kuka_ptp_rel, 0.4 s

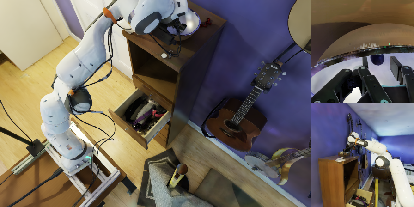R joints 1 19 -17 -55 15 105 -15, 733 -108 639, 56 3 -83, -5 100 0, 39. Camera 108 -554 1327, 33 31 -89, 69 -72 0

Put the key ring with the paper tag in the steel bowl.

PTP_REL {A1 0.40, A2 -8.59, A3 -0.18, A4 -5.75, A5 -0.79, A6 3.50, A7 0.48}
GRIP(38.4)
